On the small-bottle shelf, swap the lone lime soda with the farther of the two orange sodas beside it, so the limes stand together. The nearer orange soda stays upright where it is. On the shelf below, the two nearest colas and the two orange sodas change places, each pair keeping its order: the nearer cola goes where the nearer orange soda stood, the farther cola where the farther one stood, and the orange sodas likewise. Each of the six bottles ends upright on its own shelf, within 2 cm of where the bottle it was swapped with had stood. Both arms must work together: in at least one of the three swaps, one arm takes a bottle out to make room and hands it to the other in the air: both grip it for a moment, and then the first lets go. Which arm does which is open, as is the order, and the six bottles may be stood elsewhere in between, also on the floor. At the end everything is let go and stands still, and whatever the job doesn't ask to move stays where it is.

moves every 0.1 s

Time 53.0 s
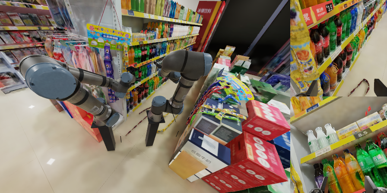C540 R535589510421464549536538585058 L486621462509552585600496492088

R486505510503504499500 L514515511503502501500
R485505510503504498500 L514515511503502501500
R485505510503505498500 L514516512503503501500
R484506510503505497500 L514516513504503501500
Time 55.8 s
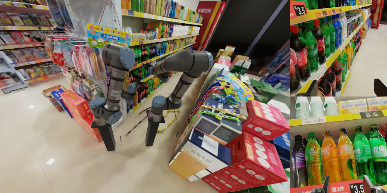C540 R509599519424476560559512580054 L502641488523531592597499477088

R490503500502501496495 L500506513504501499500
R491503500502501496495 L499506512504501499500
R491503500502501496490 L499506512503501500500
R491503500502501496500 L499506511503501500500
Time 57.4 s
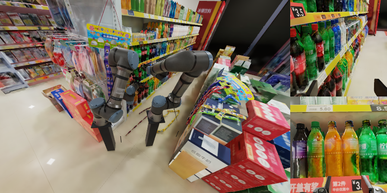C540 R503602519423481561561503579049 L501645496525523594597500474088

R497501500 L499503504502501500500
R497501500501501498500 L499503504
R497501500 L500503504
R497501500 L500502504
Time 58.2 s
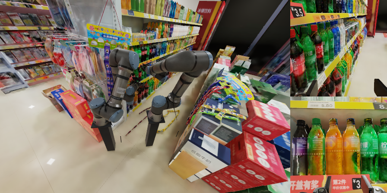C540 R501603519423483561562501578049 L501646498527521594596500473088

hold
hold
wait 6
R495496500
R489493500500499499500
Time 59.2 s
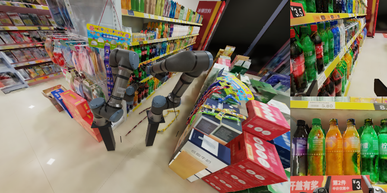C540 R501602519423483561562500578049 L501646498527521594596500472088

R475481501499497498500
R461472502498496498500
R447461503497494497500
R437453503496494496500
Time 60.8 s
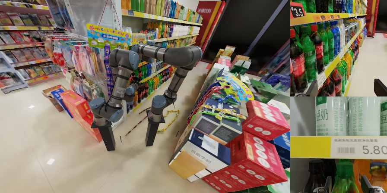C540 R457568526415493552552501585049 L501646498527521594596500472088

R498500501
hold
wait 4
R495501503
R490501506
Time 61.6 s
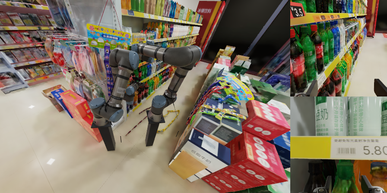C540 R456568526415493552552501585049 L501646498527521594596500472088

R485501509
R484499509
R485499509
R485499508
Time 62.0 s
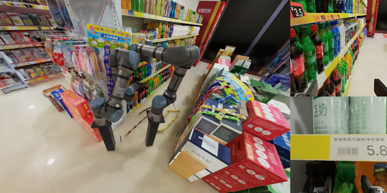C540 R453569528415493552552501585049 L501646498527521594596500472088

R488499507
R490499506
R494499504500500500460
R496499502500500500460
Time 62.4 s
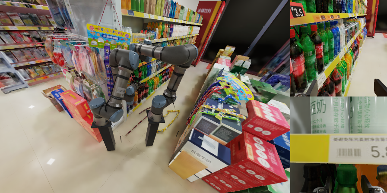C540 R451569530415493552552501585049 L501646498527521594596500472088

R498499501500500500460
hold
R499499500500500500460
R500499500500500500466
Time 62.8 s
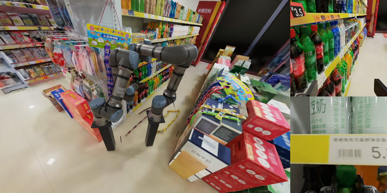C540 R450568530415493552552501585033 L501646498527521594596500472088

R500499500500500500466
R500499500500500500466
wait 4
R503497498502500502490
R505494497504500504490
R510494493506500508490
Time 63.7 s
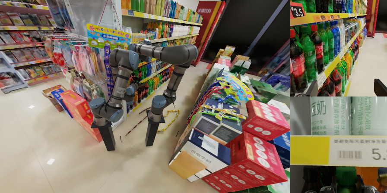C540 R450568530415491552552501585033 L501646498527521594596500472088

R514494490508500511490
R517495488509500512490
R519496486509500513490
R521497485509500513490
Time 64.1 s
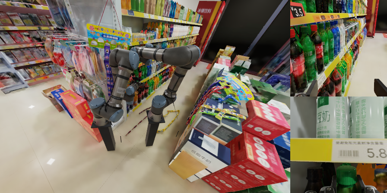C540 R454566527417480551552500585033 L501646498527521594596500472088

R521498485509500513490
R522498484509500513490
R520498485509500512490
R520498486508500511490
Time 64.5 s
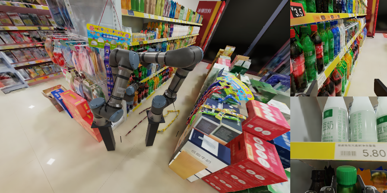C540 R459566524419467549553499585033 L501646498527521594596500472088

R519499487507500511490
R518495488506500509490
R517491488506500508490
R516482489504500506490
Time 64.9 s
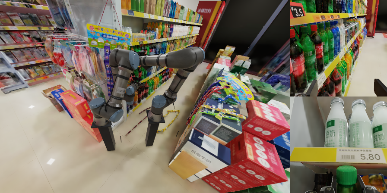C540 R463565521422458547553498585033 L501646498527521594596500472088

R515474490503500504490
R517471489500500500490
R519470488498500498490
R520477488496500495490
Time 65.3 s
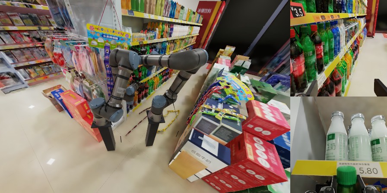C540 R467559519423457547553498585033 L501646498527521594596500472088

R521484488494500493490
R522493489493501491490
R522498489493501490490
R522503490493501490490
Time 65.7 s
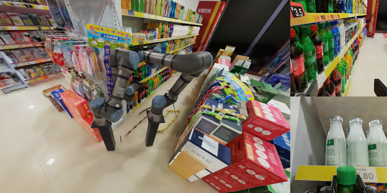C540 R472556516420465549553499585033 L501646498527521594596500472088

R522506491493501490490
R521510493494501491490
R519513494494501492490
R517516496496501494490
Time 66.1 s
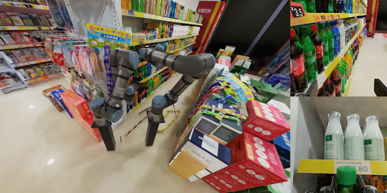C540 R476559514418474552554500584033 L501646498527521594596500472088

R515518497497500496490
R514520498498500497490
R513523499498500498490
R513523500
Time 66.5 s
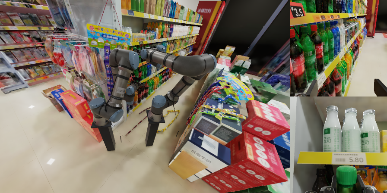C540 R480563514418478552554500584033 L501646498527521594596500472088

R512523500498500498490
R512523500
R511523500
R511523500498500498490
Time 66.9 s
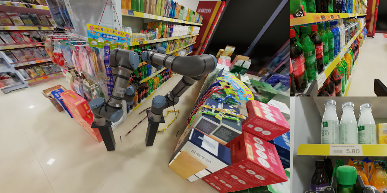C540 R483568514418479553554500584033 L501646498527521594596500472088

R511523500
R511523501498501498490
R511524501
R511524501498501498490
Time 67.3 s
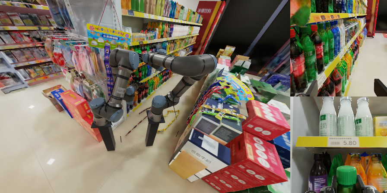C540 R485573514418481553554500584033 L501646498527521594596500472088

R512524500
R512524500499500498490
R511523500499500498490
R511523500
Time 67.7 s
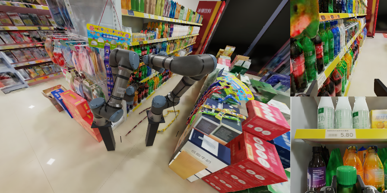C540 R488578514418483554555500584033 L501646498527521594596500472088

R510523500499500498490
R510524499
R510524499498500498490
R510525499
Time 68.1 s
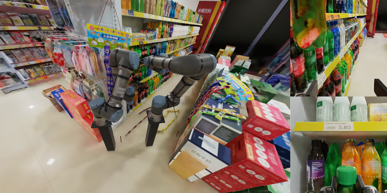C540 R490584514417485554555500584033 L501646498527521594596500472088

R510525499
R510525499499501498490
R510523498
R509524498
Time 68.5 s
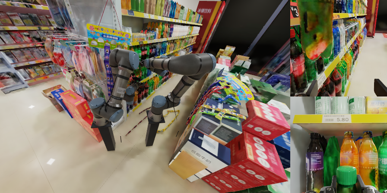C540 R493589514417486555555500583033 L501646498527521594596500472088

R509524497499501499490
R509524497
R508525497499500499490
R508525497
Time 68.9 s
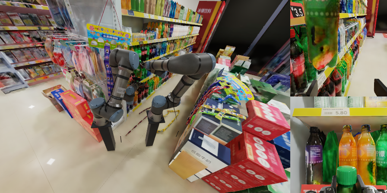C540 R495595514418487555556500583033 L501646498527521594596500472088

R508525497499500499490
R508525497
R508524496499501499490
R508524496
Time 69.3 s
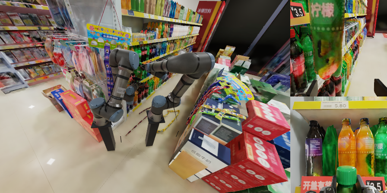C540 R496600513418488555556501583033 L501646498527521594596500472088

R508524496
R507524496
R507523495499501499490
R506522495
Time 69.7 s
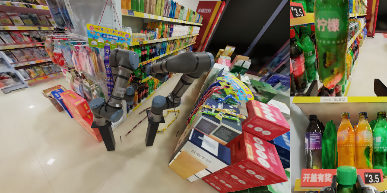C540 R498606512418488556556501583033 L501646498527521594596500472088

R506521496
R505519496
R505518497
R504516497
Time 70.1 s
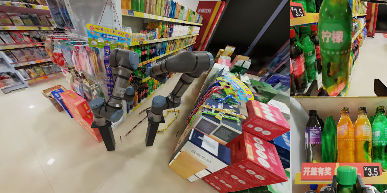C540 R499610511418489556557501582033 L501646498527521594596500472088

R504515497
R504513497
R503511497
R503510497
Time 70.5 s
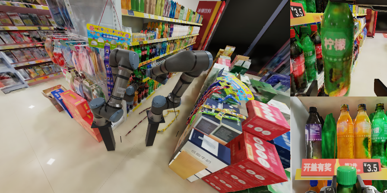C540 R500613511418489556557501582033 L501646498527521594596500472088

R502509498
R502509498
R502508498
R502508498499500499490
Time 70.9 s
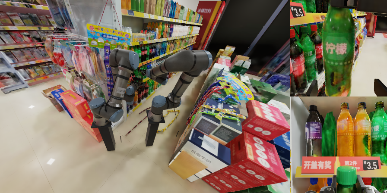C540 R500615511418489556557501582033 L501646498527521594596500472088

R502507498
R502507498
R502507498
R502507498
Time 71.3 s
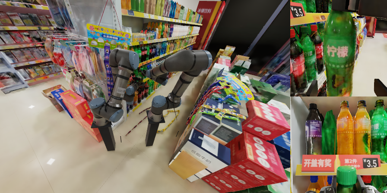C540 R501616510418490557557501582033 L501646498527521594596500472088

R502506498
R502506498
R502506498
R502505499
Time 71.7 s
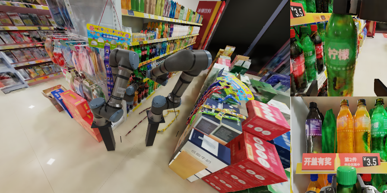C540 R501617510418490557557501582033 L501646498527521594596500472088

R501505499
R501505499
R501506498
R501506498
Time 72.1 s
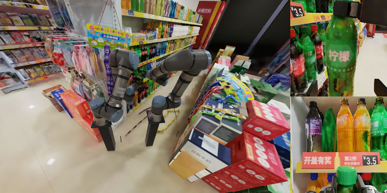C540 R501618510418490557557501582033 L501646498527521594596500472088

R501505498
R501504499
R501503499
R501502499
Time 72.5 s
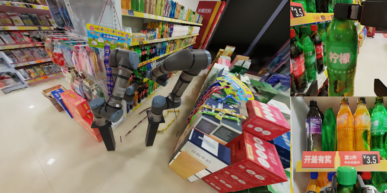C540 R501619510418490557557501582033 L501646498527521594596500472088

R501502499
hold
hold
hold
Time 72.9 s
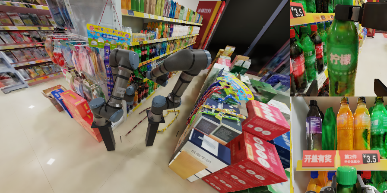C540 R502619510418490557557501582033 L501646498527521594596500472088

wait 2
L500498504
L500496508
L501494513
L501492516
L501493514
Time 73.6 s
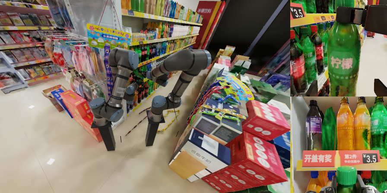C540 R502619510418490557557501582033 L501645500527521594596500472088

L502494515
L502496515
L503497516
L503497516
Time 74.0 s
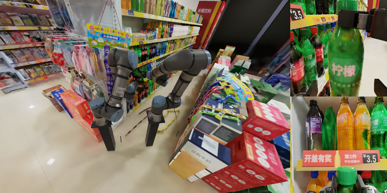C540 R502619510418490557557501582033 L501644504527521594596500472088

L503497515
L503498514
L503498512
L503498511
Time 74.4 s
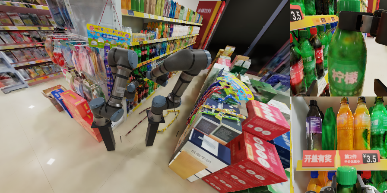C540 R502619510418490557557501582033 L502643507527521594596500472088

L503499510
L502499509
L502500508
L502500508
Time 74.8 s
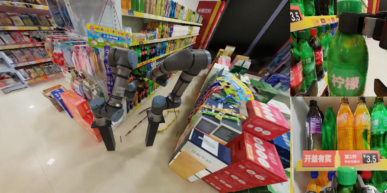C540 R502619510418490557557501582033 L503643509527521594596500472088

L502501507
L502501507
L502501506
L501501505
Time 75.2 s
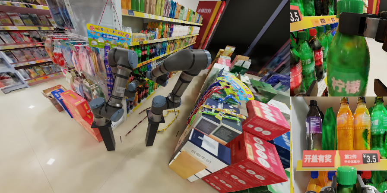C540 R502619510418490557557501582033 L503643511527521594596500472088

L501501505
L501501505
L501501505
L501501505
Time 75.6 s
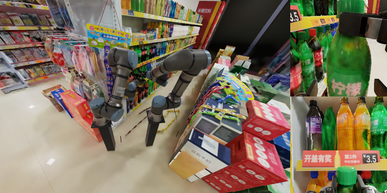C540 R502619510418490557557501582033 L503643512527521594596500472088

L501501505
L502501505
L502501505
L502501505
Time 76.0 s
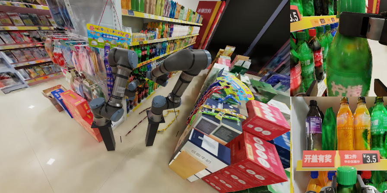C540 R502619510418490557557501582033 L503643513527521594596500472088

L501501504
L501501503500500501460
L500501502500500501460
L500501502500500501460
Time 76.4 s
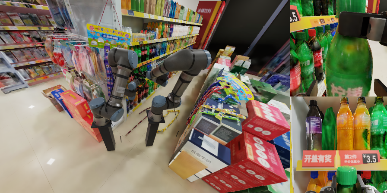C540 R502619510418490557557501582033 L504643513527521594596500472082

hold
L500500501500500500460
L500500501500499500460
L500500501500499500460
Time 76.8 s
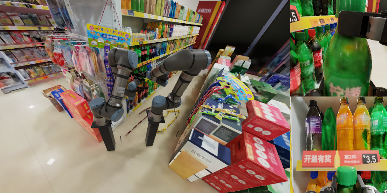C540 R502619510418490557557501582033 L504643513527521594596500472062

L500500500500499500460
hold
hold
hold
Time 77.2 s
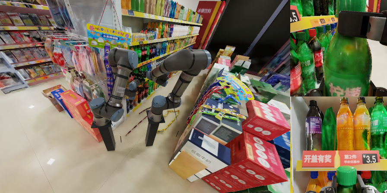C540 R502619510418490557557501582033 L504643513526521594596500473062

hold
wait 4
R500500500500501500517
R500500500500501500517
R500500500500501500517
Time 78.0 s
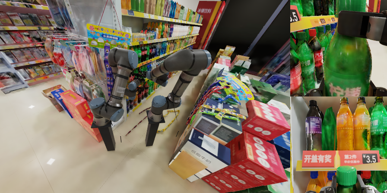C540 R502619510418490557557501582033 L504643513526521594596500473062

R500500500500500500517
R500500500500500500517
hold
hold
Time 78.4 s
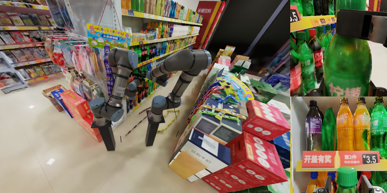C540 R502619510418490557557501582050 L504643513526521594596500473062

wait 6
R500493500
R500486500
R498466503
R497448506
R492435519
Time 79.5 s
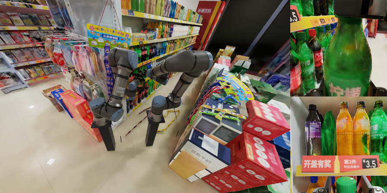C540 R501613511418491557557501582050 L504643513526521594596500473062

R488426531
R483426542
R479427550
R476438550
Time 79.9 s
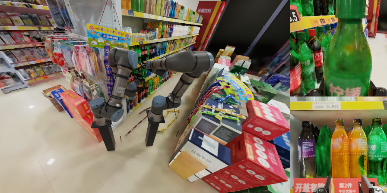C540 R498595520418490557557501582050 L504643513526521594596500473062

R474447548
R477460539
R479471531
R486481521
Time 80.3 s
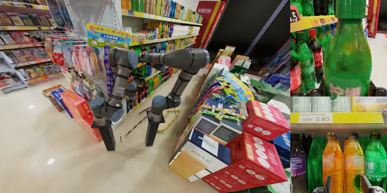C540 R492585529418490557557501582050 L504643513526521594596500473062

R487486517500500499500
R488488515
R488488516
R487488516
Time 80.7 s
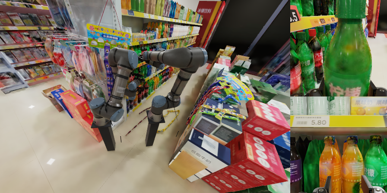C540 R489582533418491557557501582050 L504643513526521594596500473062

R487487517
R487487517499501500500
R487487517
R487487517
